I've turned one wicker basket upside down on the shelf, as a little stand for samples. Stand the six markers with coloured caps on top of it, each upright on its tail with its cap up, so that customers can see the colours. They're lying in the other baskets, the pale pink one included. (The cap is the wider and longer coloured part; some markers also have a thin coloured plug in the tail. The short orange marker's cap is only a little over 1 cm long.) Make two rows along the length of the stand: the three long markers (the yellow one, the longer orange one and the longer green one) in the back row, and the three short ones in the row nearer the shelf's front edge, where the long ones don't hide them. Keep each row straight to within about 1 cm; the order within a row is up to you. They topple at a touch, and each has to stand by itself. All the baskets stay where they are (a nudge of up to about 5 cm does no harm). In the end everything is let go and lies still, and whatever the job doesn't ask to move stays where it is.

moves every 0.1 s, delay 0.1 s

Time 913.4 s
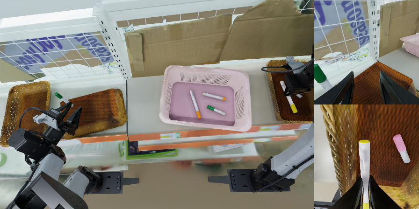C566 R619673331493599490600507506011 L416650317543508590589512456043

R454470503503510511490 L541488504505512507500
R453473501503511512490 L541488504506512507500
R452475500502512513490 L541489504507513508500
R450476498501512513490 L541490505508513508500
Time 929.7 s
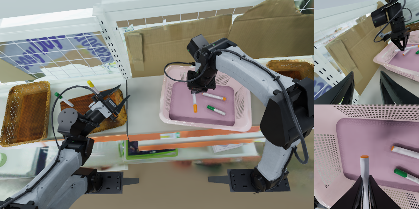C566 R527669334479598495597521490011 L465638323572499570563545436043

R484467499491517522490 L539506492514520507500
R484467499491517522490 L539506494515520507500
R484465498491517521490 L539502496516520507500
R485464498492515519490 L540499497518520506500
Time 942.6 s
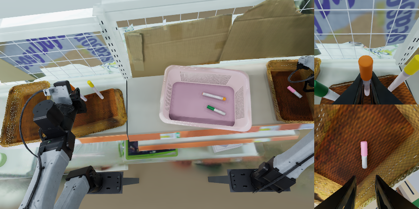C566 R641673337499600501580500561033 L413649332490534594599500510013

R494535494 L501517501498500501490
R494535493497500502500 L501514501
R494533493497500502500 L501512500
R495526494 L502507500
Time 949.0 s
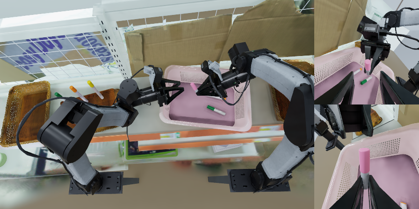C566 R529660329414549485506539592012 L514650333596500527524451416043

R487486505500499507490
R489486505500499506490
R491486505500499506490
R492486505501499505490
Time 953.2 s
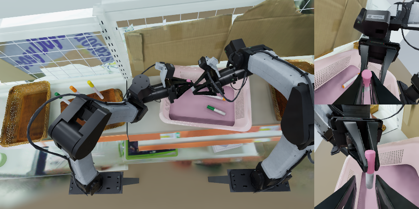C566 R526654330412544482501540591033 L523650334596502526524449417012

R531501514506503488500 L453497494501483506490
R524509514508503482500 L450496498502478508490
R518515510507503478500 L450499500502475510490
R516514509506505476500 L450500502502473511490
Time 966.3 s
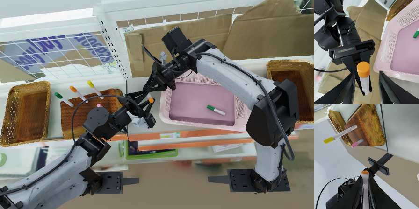C566 R480644327420554473560575473011 L487638319574508567531585456040

L499502502498498499492
L499502502498498499492
L499501502498498499495
L499501501498498499493
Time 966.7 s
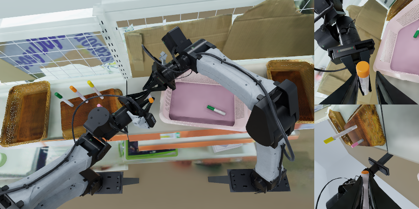C566 R480644327420554473560575473011 L487638319573508568531584456029

L499500501498499499495
L499501500499499499480
L500501500499500500482
L500502499499500500494
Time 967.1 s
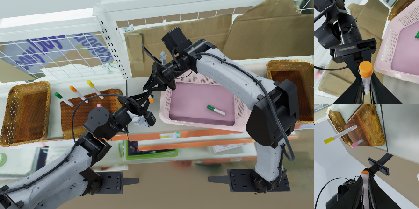C566 R480644327420554473560575473011 L487638319572508569533583456012

L501502499499501500495
R500499500500500500523 L501502499499501500495
R500499500500500500523 L500502499499500501495
R500499500500500500516
hold
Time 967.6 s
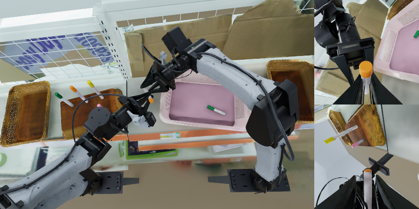C566 R480644327420554473560576473033 L487639319572510569532583454012

L500497500
L500497500
R506497501 L495496497
R511494503 L489495493501500499490
R521490504502498499500 L478492491498497496490
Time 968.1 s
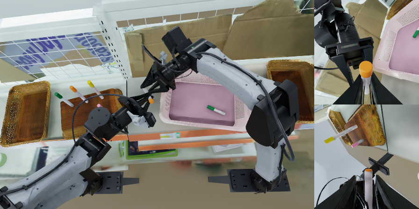C566 R481644326420554473560575472033 L487638319572509569533583455012

R530486507505496499500 L468495490494496495490
R538491507510491498500 L461499494488493492490
R540499504515486497500 L459502497485492490490
R538510501519481495500 L460505499482492488490
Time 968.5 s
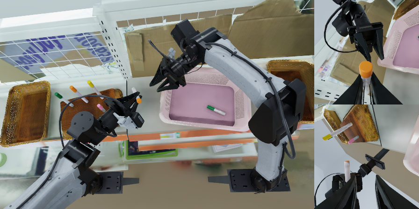C566 R491639326424558469565571473033 L476632316567507574541579454012

R537519501521479493500 L460503499482492487490
R538526502522478491500 L461500499482492485490
R539531503521478489500 L462495499484493484490
R541532502520477488500 L463493500485493484490
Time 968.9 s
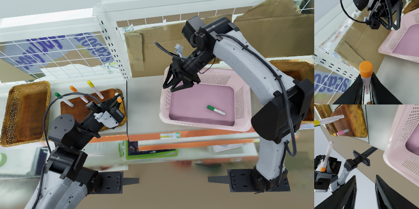C566 R502640324434567467572570498033 L460632316557513581558564449012

R543531501519477487500 L464497498485494484490
R545530499518477487500 L465500497485495484490
R547529496516478486500 L466501497486495484490
R549525492516478486500 L468503497486496484490
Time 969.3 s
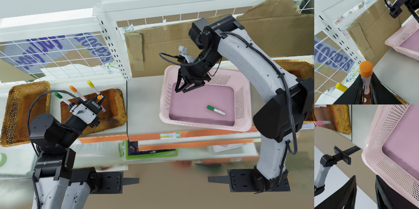C566 R513647325448579468576560524033 L445633317547519586574544450012

R549521491516478486500 L469507498486496484490
R550519491517478486500 L469511498486496485490
R550521492516478485500 L468513498486496485490
R550522493515478485500 L469514499488496486490
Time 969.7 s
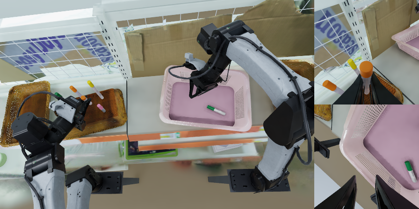C566 R526651322463589473575546548033 L431637316540527588586522454012

R550523493515478484500 L469515500490496488490
R550522493514478484500 L475521499492498491490
R551521492514478484500 L479525499495499493490
R551521492514478484500 L489527498498501496490
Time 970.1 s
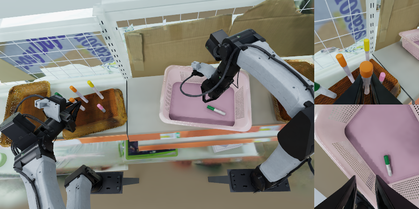C566 R539656321478596483567528569033 L420644317536534587592502460012

R551522490513478483500 L497529497
R546525491510480484500 L503530495500502498490
R539527492507484486500 L504527494499502497490
R533527492504487488500 L504522494498502497490
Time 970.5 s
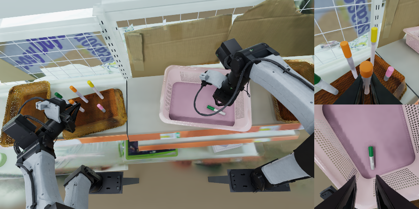C566 R550661320490599497555508583033 L417650318536534587592502461012

R524521492501491491500 L504518494498502497490
R518519493500494493500 L504515494499501497490
R513519494499496494500 L504513494
R513520492498497495500 L504513493499501497490
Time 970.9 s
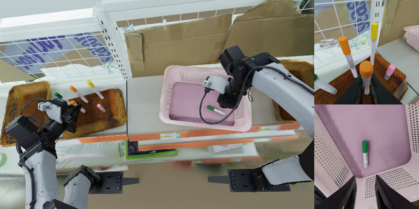C566 R555666320495600502548501588033 L417652318536534587592502461012

R512519492497498495500 L504512493498502497490
R511517492497498496500 L504511494499502497490
R511517493497499496500 L503508495
R511518493497499496500 L503506497
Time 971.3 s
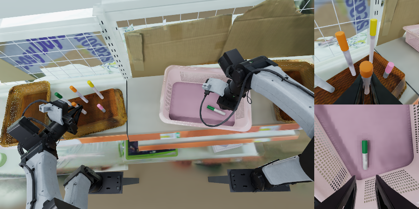C566 R555669320495600502547500588033 L418654317537534586592500460012

R510519493497499496500 L501503499
R510517492497499496500
R511514492496499495500
R510513492496499495500
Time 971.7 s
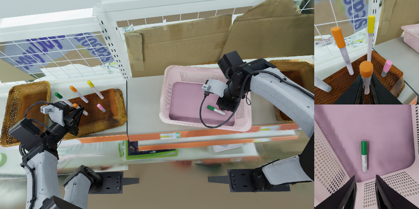C566 R555671320495600503547500588033 L418655316539534586591499459012

R510512492496499496500
R510512492496499496500
R510512492496499496500
R508510494497500496500
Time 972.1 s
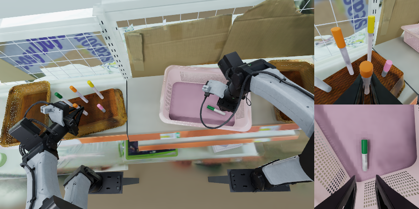C566 R556672319496600502547500588033 L418655316539534586591499459012

R505507497498500497500
R503505498
R501503499
hold
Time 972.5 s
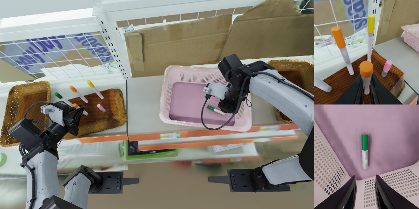C566 R558674318499600500546500589033 L418655316539534586591499459012

hold
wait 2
R500509500 L500505501
R500518500 L501510502
R501525498 L502514502498500500490
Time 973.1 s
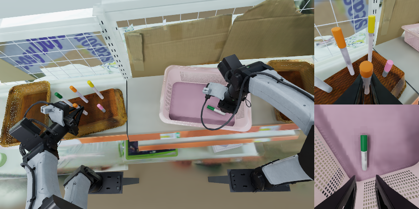C566 R558675319499600501546499589033 L418655316539533586591500459012

R501527497 L502515501
R501524497 L501512501
R501522497 L502509501
R501516498 L502505501
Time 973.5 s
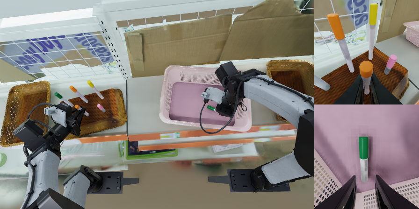C566 R558685318499600501546500589033 L417660317538534586591500460012

R501511498 L502503501
R500506499 L502502501
R500503500 L502502501
R500501500500501501495 L502502501
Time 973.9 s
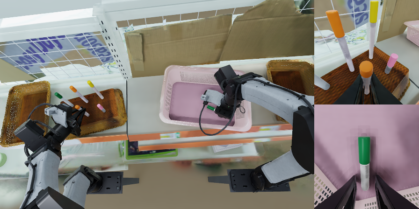C566 R558688318500600500546500589033 L417660317538534586591500460012

R500501499500501501495 L503502500
R500500499500500500495 L502502500499500500533
L501502500499500500533
R500501498 L501501500499500500521
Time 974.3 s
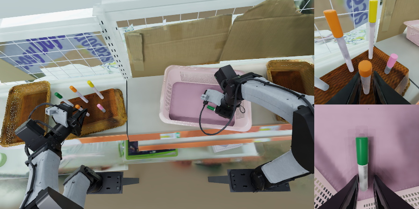C566 R558688318500600501547500588026 L418661317538535586591500459043

R500501498
R500501498499500500479 L498498495
R500501498499500500479 L495496489
R499501499499500500493 L489488480503501502500
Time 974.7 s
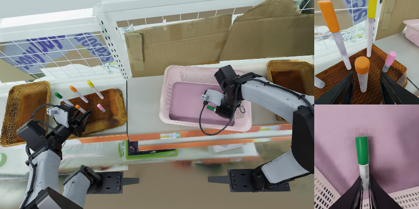C566 R558688318500600500547500588012 L419663315539537584591495460043

R499501499499500501495 L483478476507502505500
R499495499499500501495 L489466477509504505500
R499489499499500500495 L497460479510507506500
R499476500 L509461485507508503500
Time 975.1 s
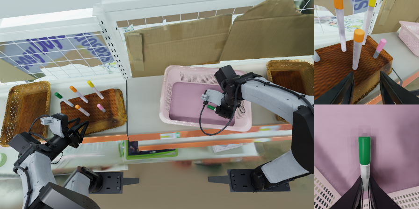C566 R558688318500600500547500588011 L419662304542541581591477465043

R498464504 L516464492505507502500
R492452513505500504490 L522468496501506497500
R488446518508500506490 L528470498496504492500
R476453516505500510490 L531474501492503487500
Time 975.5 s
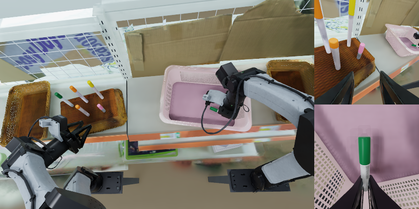C566 R559679315502600494547504588011 L428654299552541575585470458043

R465462512501500514490 L533476503488501482500
R455471509498500518490 L533478507484499479500
R448479505495499520490 L535481508481497476500
R445484502493500521490 L537487510477496473500
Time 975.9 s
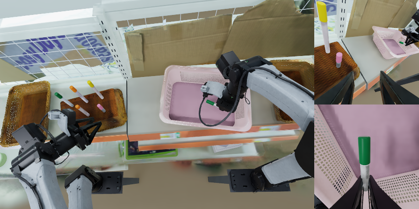C566 R552671317492599492546510588011 L439648301561539569579461453043

R445484501492500522490 L537494511472495471500
R444482501492500522490 L536501513469495472500
R444481501492500522490 L534503516470495474500
R444481500491500522490 L531507520472494478500
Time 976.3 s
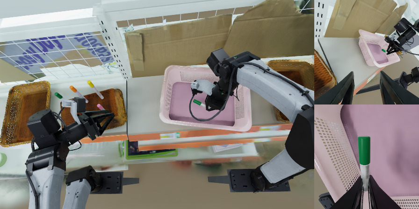C566 R539670316475595483541526587011 L453643306573533560565438456043

R444480500490500522490 L529510521474494481500
R444479499490500523490 L525512520479494487500
R444479499490500523490 L521513518484494491500
R443478499490500523490 L514511515489495495500
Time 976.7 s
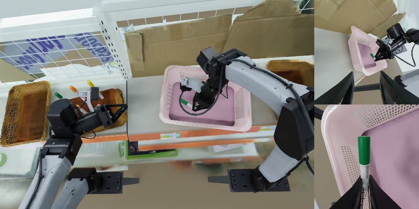C566 R523668315458586471534544583011 L465645313579530554551419470043

R443478500490500523490 L509509512493495498500
R443477500491500523490 L504505508496496499500
R444476499490500523490 L501502505498497500500
R444475498490499523490 L498501503
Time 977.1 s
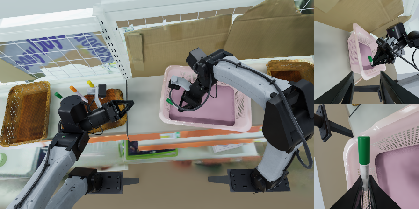C566 R509666315443574464524557578011 L468648316578532554550416478043

R445475498489499523490 L499500502
R460477498491500517490 L499500502
R464477498491500516490 L499500502
R464477500493500516490
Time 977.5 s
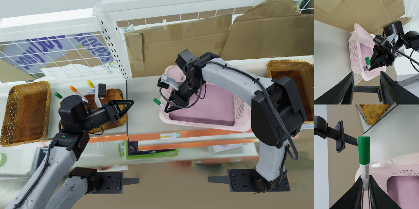C566 R498665314434562458516566573011 L467649316578532554550416479043

R463479500493499515490
R473481497493499511490
R476481498494499510490
R477481500496499511490
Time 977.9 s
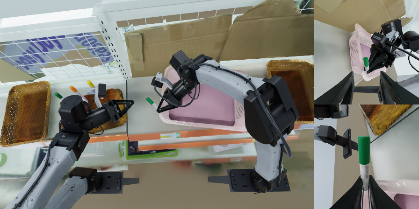C566 R491663313428553455509571569011 L467649316577533554550416479043

R477482500496498510490
R479483498496498509490
R481483499497498508490
R481483499497499508490
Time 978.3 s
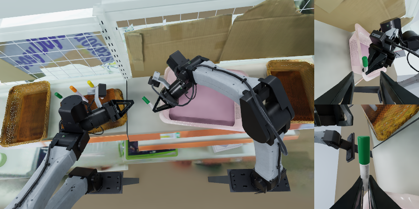C566 R487662313426548453505574567011 L467649316577533554550416479043

R481484499497499508490
R481484498496498508490
R485487497496498506490
R488487499497498506490
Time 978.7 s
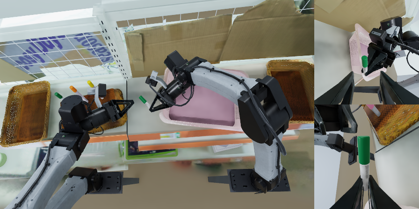C566 R484662313424544453503575566011 L467649316577533554550416479043

R489486500499499506490
R490485500499499505490
R491486499499499504490
R492487498499498504490
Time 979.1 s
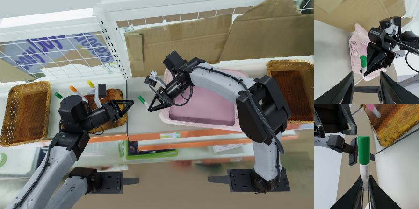C566 R483661314423543453502576565011 L467649316577533554550416479043

R493488498499498504490
R495492499499499503490
R498497499
hold
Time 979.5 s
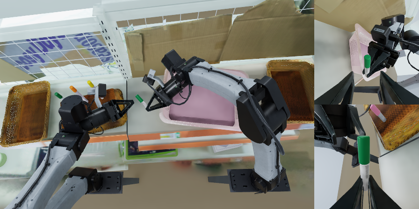C566 R482658313422540451498576565011 L467649316577533554550416479043

hold
hold
L507501505
L515504510
L519508512498501500500
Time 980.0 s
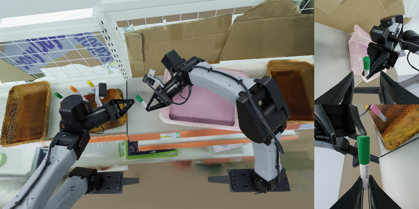C566 R482658313422539451498577564011 L469649317578531554550417476043

L519509514496499500500
L515505512496498500500
L511499511498498499500
L506494509500497499492
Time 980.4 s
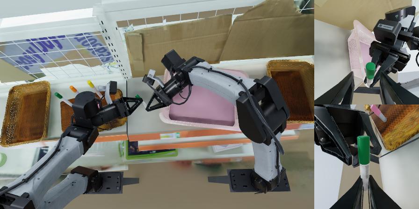C566 R481658313422539451498577564011 L475653321579534552551417477043

L503494507500498499492
L502493505499498499492
L502493505
L502492504500499498494
